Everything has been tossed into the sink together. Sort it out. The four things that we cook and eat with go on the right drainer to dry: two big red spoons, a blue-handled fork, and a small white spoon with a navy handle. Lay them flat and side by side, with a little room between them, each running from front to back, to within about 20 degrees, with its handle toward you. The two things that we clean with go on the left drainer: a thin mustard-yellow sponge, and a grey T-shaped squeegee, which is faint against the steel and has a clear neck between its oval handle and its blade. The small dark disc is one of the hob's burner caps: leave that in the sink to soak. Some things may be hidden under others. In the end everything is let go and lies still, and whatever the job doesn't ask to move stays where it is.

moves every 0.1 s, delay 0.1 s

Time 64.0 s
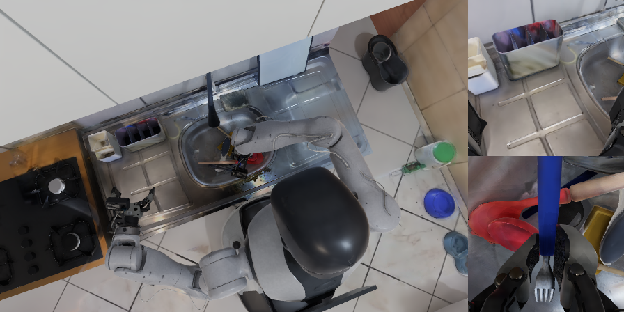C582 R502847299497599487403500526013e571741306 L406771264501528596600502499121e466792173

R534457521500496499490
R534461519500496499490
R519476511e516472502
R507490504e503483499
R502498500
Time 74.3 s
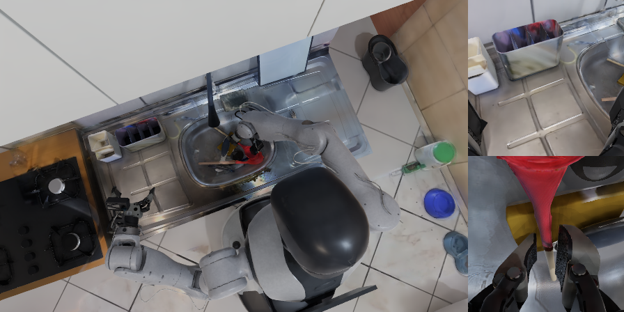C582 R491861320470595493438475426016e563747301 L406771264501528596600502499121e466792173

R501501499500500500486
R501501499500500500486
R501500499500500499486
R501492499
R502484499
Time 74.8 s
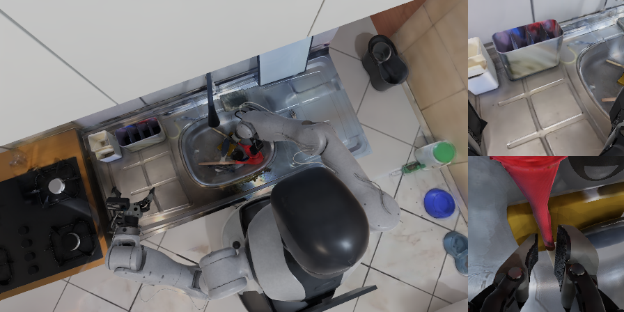C582 R491861320470595492438475426015e563746301 L406771264501528596600502499121e466792173

R505471500499505500490
R509462499498509500490
R515458496496513499490
R520458494495516498490
R523463492494518498490e536474513
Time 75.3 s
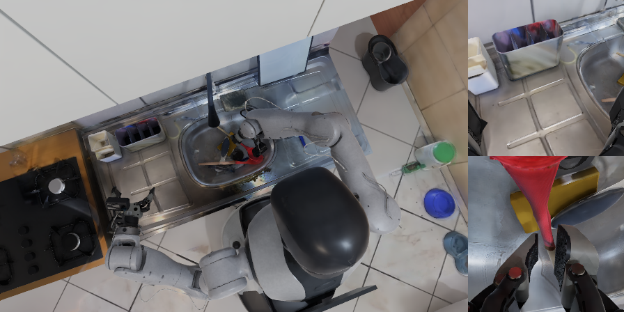C582 R496846317472596492427473437015e571733306 L406771264501528596600502499121e466792173

R523467491494518498490e538480511
R523470490494519498490
R523471491494518498490
R522473491495517498490
R520475492496516498490
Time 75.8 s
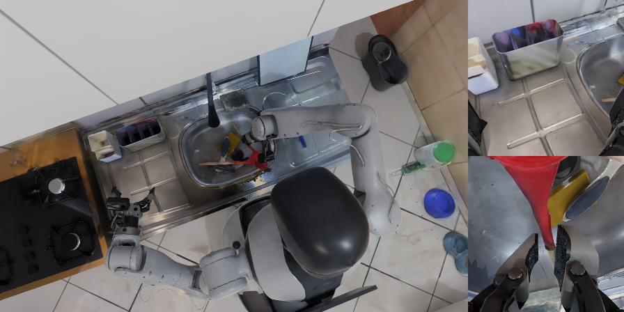C582 R508832312474596491410472467015e586723311 L406771264501528596600502499121e466792173

R511484495497509499490
R503493500
R500498502
hold
hold
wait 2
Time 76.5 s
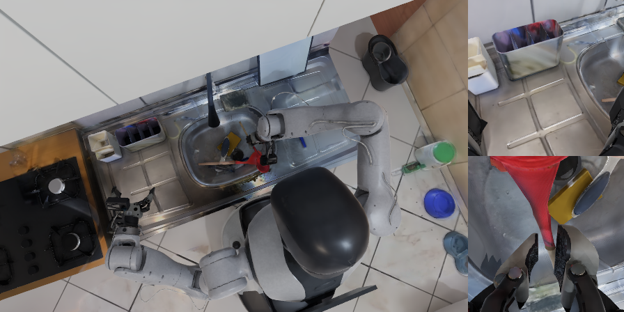C582 R512827310474596490407472477015e593721311 L406771264501528596600502499121e466792173

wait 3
R505498502499505499490
R509497504497511499490
R512496506495515498490
R515496507494517498490
R515496507494518498490e512494499
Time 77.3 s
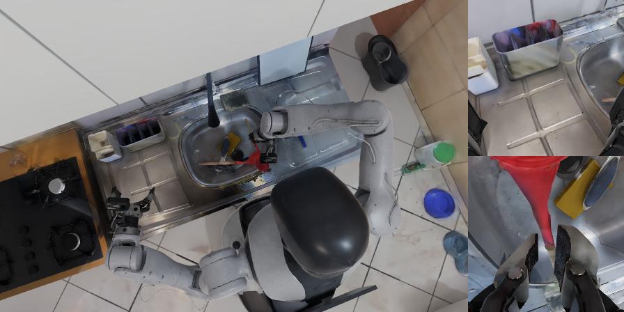C582 R515825312475596490404474495015e597721311 L406771264501528596600502499121e466792173

R517496507494518497490e510490498
R517496509495518497490
R519496509495518497490
R520497508495518497490
R519497508495518497490e509489497
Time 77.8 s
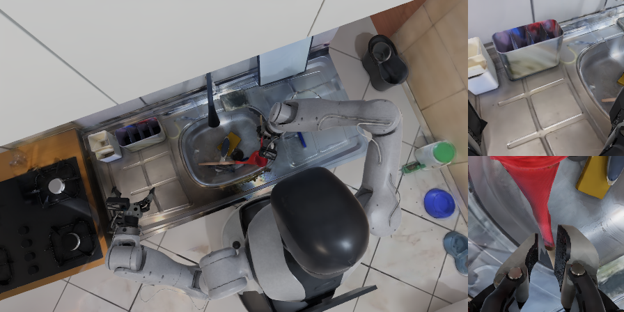C582 R523823316475596488407480530015e604718311 L406771264501528596600502499121e466792173

R520498508494518497490e507487496
R520497510496518496490
R520497510496518496490
R519497509495518497490
R520498509495519497490
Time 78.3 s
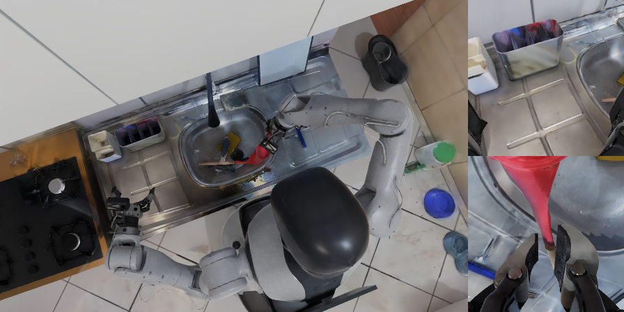C582 R532821320477596485421490560015e609714309 L406771264501528596600502499121e466792173

R521499510495519497490
R522499509495518496490
R522499510495518496490e508491496
R522498511496519496490
R524499512496519496490
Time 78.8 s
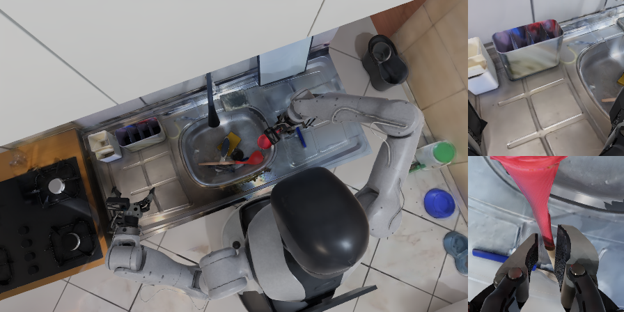C582 R542820323477596482445502583015e614711308 L406771264501528596600502499121e466792173

R524499511496519496490
R525500511496519496490
R524500510496519495490
R525500510495519495490
R524500510495518495490e513502497
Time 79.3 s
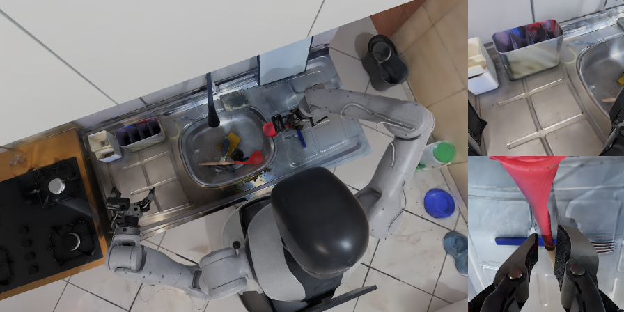C582 R553819328478596481476514596015e619709306 L406771264501528596600502499121e466792173

R524501511496519495490e514504497
R520502509495519496490
R521503508495519496490
R520505509496519495490
R520506508495519494490
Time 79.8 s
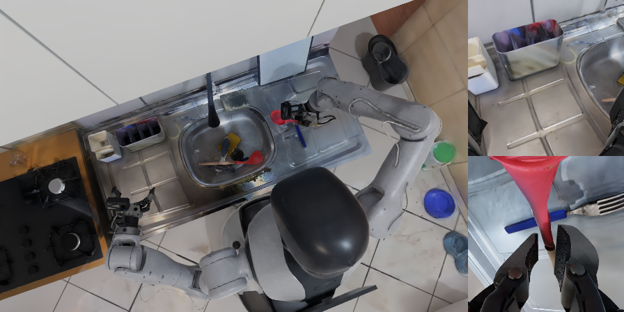C582 R563819332478595479510523597015e624710304 L406771264501528596600502499121e466792173

R518506507495518494490
R518508506495518494490e508508499
R517509505495519495490e509510500
R514510504495519496490
R514510504495519494490
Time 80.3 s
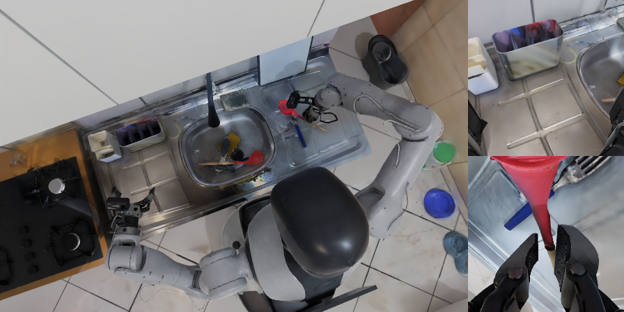C582 R571822335479595477543530585015e626712304 L406771264501528596600502499121e466792173

R514512503495519494490
R513513503495518494490
R512514502494518494490
R511515502494518494490e502514503
R510515501495517494490e502515502
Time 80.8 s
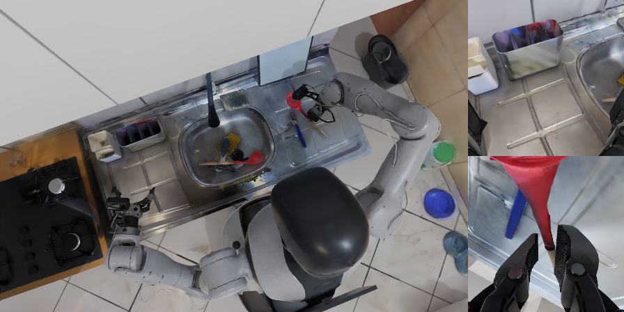C582 R576827337480595476571531563015e626716305 L406771264501528596600502499121e466792173

R505510500497511496490
R504509500497509497490
R503509500497510497490
R504510500497509496490
R503508499498508497490
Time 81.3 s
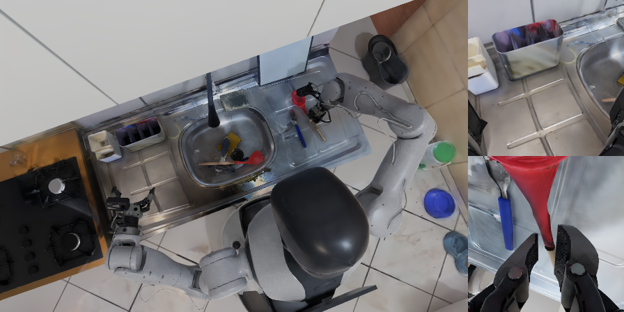C582 R578832338480595474584530545015e626720306 L406771264501528596600502499121e466792173

R502507500498507497490
R502507499498507497490
R502505499498504498490
R501504499499503498490
R501505500499504498490
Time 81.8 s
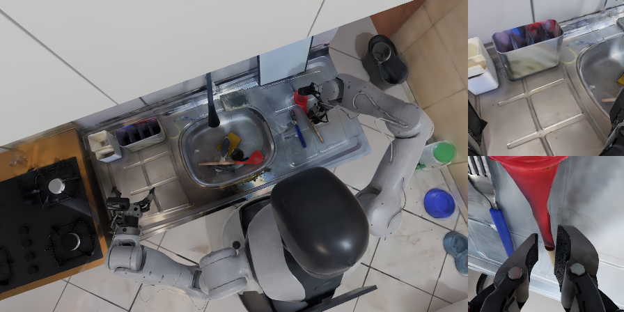C582 R579834338481595474589528535015e626722307 L406771264501528596600502499121e466792173

R501504499499503498516
R501502499499501499516
R501501499499500499513
R501501499
R500501498
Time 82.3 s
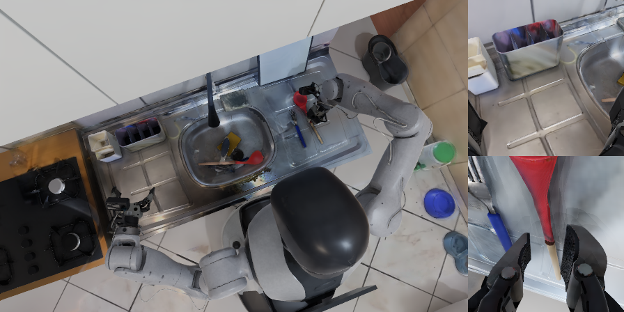C582 R579835339481595474591527532029e625722307 L406771264501528596600502499121e466792173

R500501498e503503499
R501501498e504503499
R501501499
hold
hold
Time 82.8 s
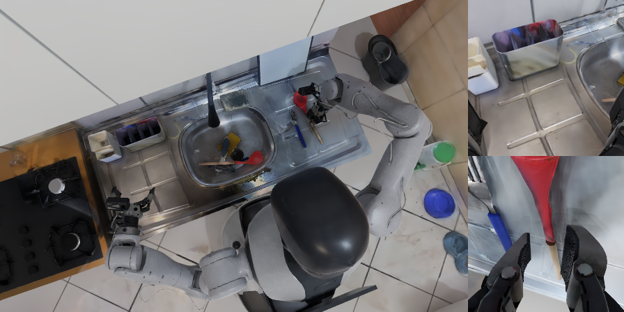C582 R579835338481594473591527532029e625723307 L406771264501528596600502499121e466792173

hold
hold
hold
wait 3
R493486495501498501500
R486473490501497501500
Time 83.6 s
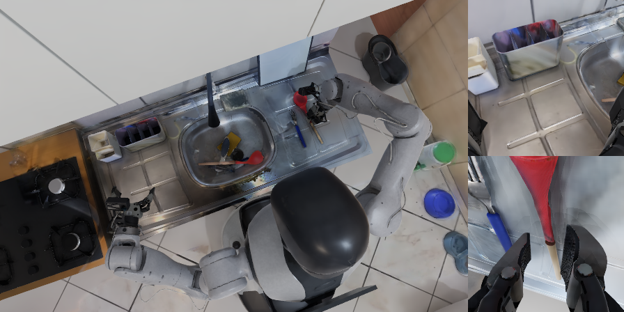C582 R579835338482595473591527532029e625723307 L406771264501528596600502499121e466792173

R475474487502492503508
R469484485503487504508
R469490485502487504505
R467496485502486504500e492502504
R466501485503484504500e489506505
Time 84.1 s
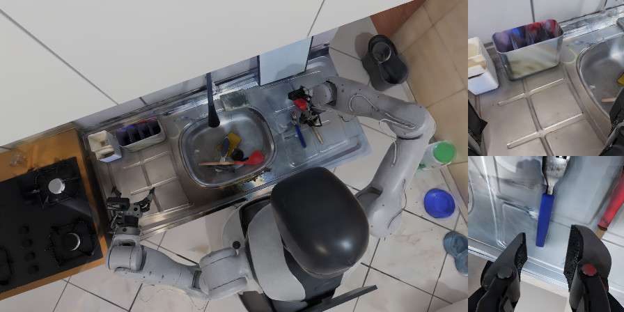C582 R567826332482595474583529547036e624718306 L406771264501528596600502499121e466792173

R471503484502487504500
R471505484502487504500
R468507484502485504500
R472507485502486503500
R473507486502486503500
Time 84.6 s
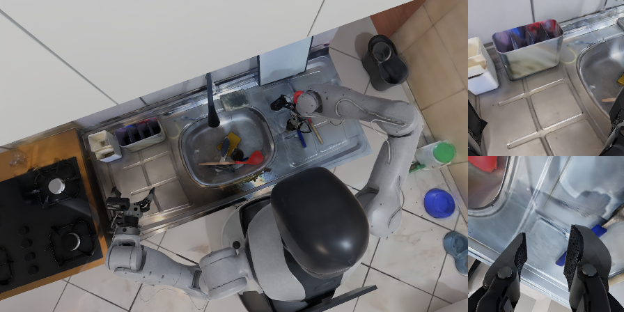C582 R553829325482595474568531566036e617720309 L406771264501528596600502499121e466792173

R469508484502485504500
R472507486502487504500e485511505
R473507486502487503500e485512504
R469508484502485504500
R472507485501487504500
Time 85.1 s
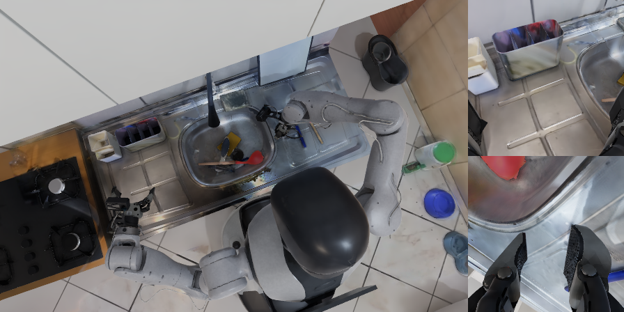C582 R540832320483595475549530582036e609724311 L406771264501528596600502499121e466792173

R473507486501487503500
R470508486502485504500
R472507486502487504500
R473507486502487503500
R469508485502485503500e477515500
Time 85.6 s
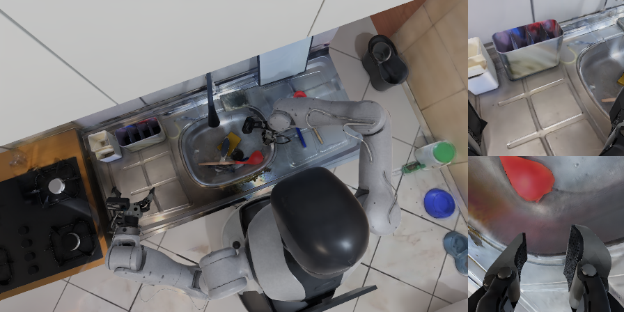C582 R527836313484595474528529591036e597727312 L406771264501528596600502499121e466792173

R472506485501487503500e481515499
R473508484500488504500
R470509485502486504500
R470508484502487503500
R470508483501488503500
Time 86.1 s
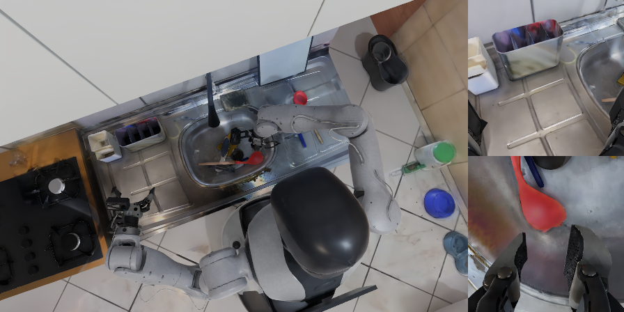C582 R513840307484595474505527596036e586733311 L406771264501528596600502499121e466792173

R468510483501488503500
R468510482501489503500
R477507486501492502500e483514494
R482506489500495501500e488514494
R484506489499497501500
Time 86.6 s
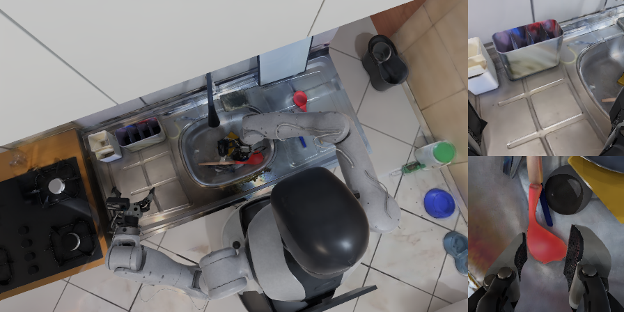C582 R500844302485596475488524596036e575739308 L406771264501528596600502499121e466792173

R485506489500497501500
R487505490500497501500
R489504492
R491503493
R493502494500498501500
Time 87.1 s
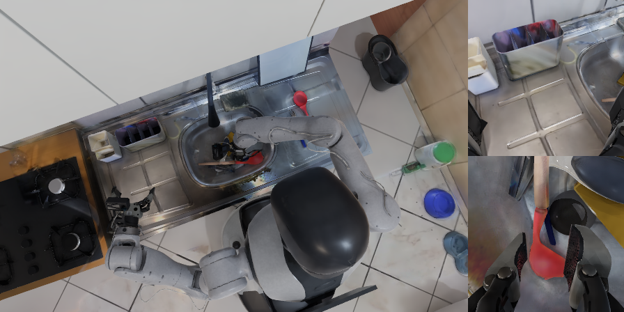C582 R494847298485595474485523596036e570743305 L406771264501528596600502499121e466792173

R494501495
R494502495
R493502495499498500500
R494502494
R496500496
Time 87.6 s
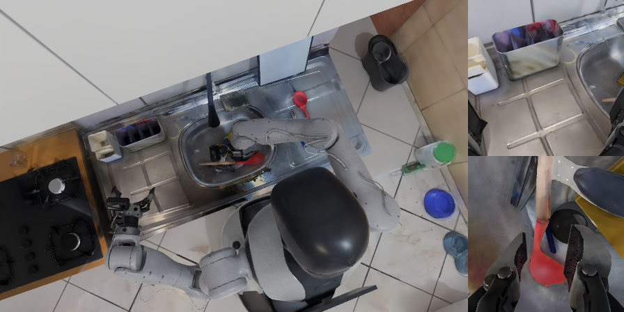C582 R492848297485595474484523596036e567744304 L406771264501528596600502499121e466792173

R499500496
R499499497
R499499497
R499499497
R499500497
R499500498
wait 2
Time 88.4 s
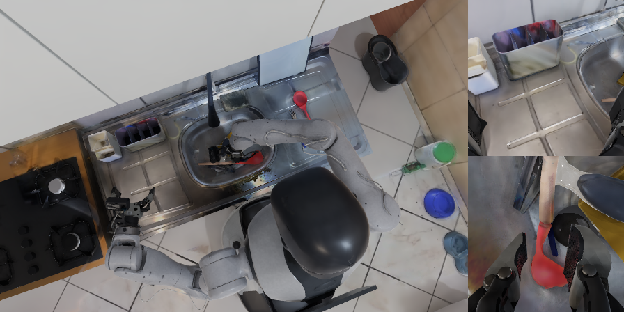C582 R491848296485595474483524596036e566745303 L406771264501528596600502499121e466792173

hold
R501512496
R502523493500499500500
R504528491
R504525493
R503519495
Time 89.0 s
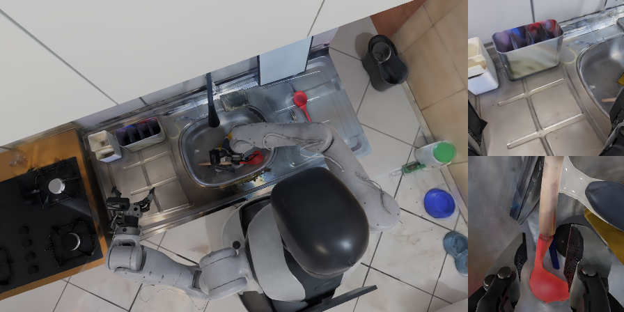C582 R491855293485595473482524595036e565749301 L406771264501528596600502499121e466792173

R502515496
R501508498501500500464
R501504500501500500464
R501501501501500500476
R501501502500500500488
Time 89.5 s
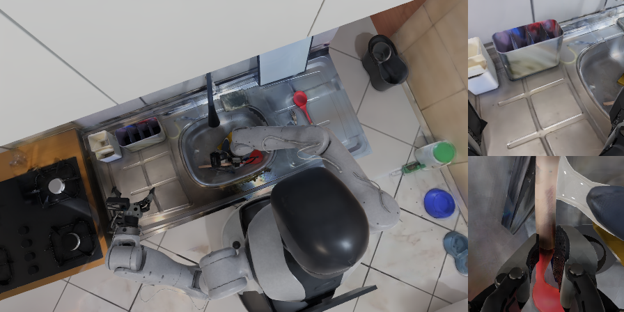C582 R491860292485595473482524595013e564752300 L406771264501528596600502499121e466792173

R501501502500500500488
R501501502501500500488
R501492501
R502484501
R504472505501496501490e514485512
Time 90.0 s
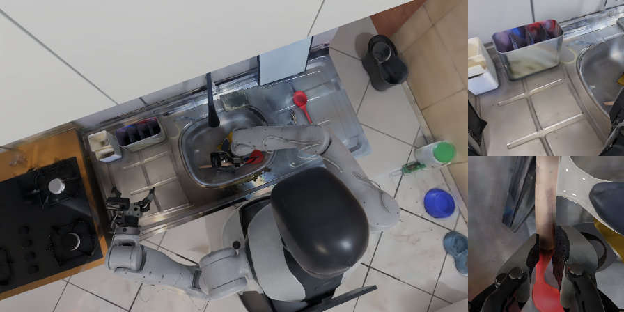C582 R492859292485595474481523595013e565750301 L406771264501528596600502499121e466792173

R507464508502492502490e518480514
R512461512503487503490
R517462514504483504490
R519468516504482504490
R519472516504482504490
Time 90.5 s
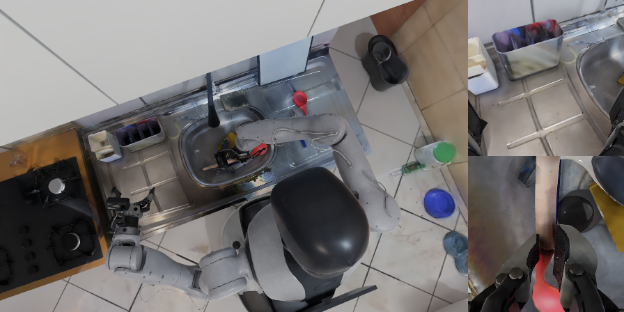C582 R498842296487596475461518590013e573740307 L406771264501528596600502499121e466792173

R519475516505482503490
R520476516505482503490
R519477514504483503490e523488506
R518479514503485502490e523491505
R508487507501492502490
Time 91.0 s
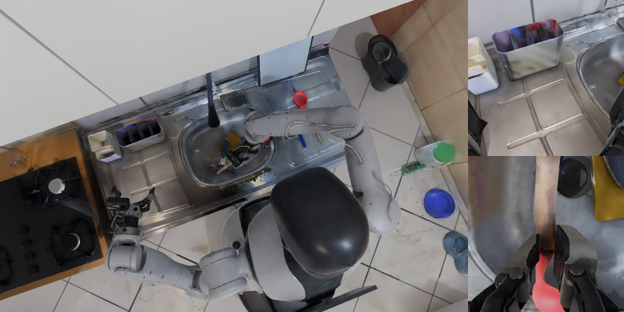C582 R508831303489597479433509574013e582730310 L406771264501528596600502499121e466792173

R501494503
R500498499
hold
R499498500
hold
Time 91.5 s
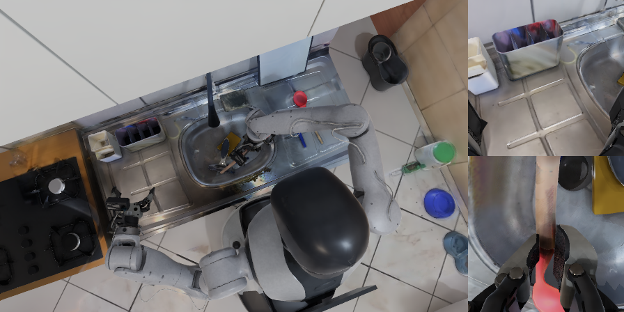C582 R509829304489597479430507571013e585729311 L406771264501528596600502499121e466792173

hold
hold
hold
R511497508501496500490 L512506508496500501460
R522493516502492501490 L523512515492500502460
R520494515502494501490 L522509514493501501460e502495486
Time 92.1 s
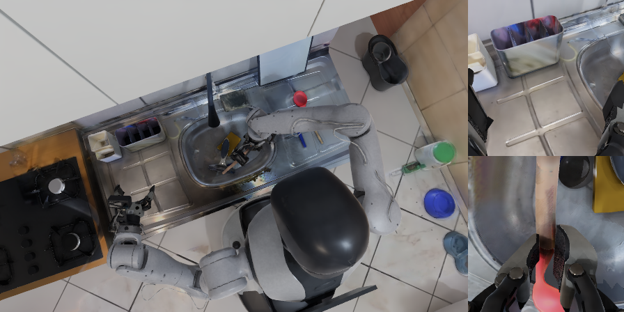C582 R512828306489597479426506567013e587729311 L409773266500532595600503499100e467792173

R521495514501494500490 L522511511492501501460e498491479
R525495515501491500490 L525521510488500502461
R529494521502491501490 L530523513488501503475
R519495513501495501490 L521515509493501502490e497493487
R521497512501495501490e515491499 L521516507492501501500e494490484
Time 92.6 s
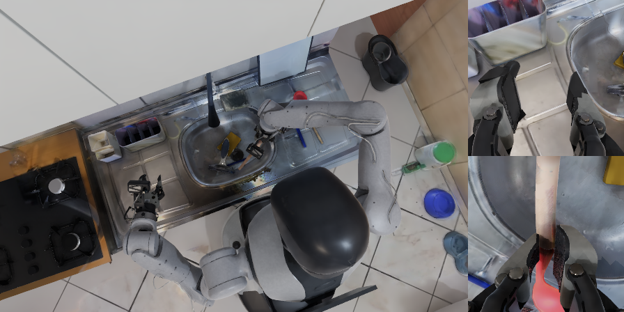C582 R523825314492598481417504556013e598727312 L420780272498547588600506499041e468791169

R526497515502491501490e513480498 L523525506487501502500
R535497521503491500490 L529526509487502502500
R523497514502495499490 L519514506493501501500
R523499512501495500490e507485497 L517514506493501501500e487491491
R528500514501491500490e510485496 L518521505490500502500e481488491
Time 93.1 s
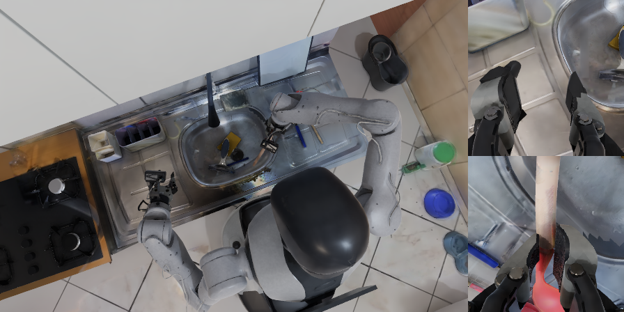C582 R534823321492598482410501544013e605721311 L429790275497561579600507498040e466789165

R535499520502491500490 L525527505487502503500
R522499513501496500490 L517516503492502501500
R523501511501496500490 L516513505493502501500e482491499
R528501513501492500490e506485496 L517519504491500502500e476488501
R535502517502491500490e505480494 L523524504489502503500
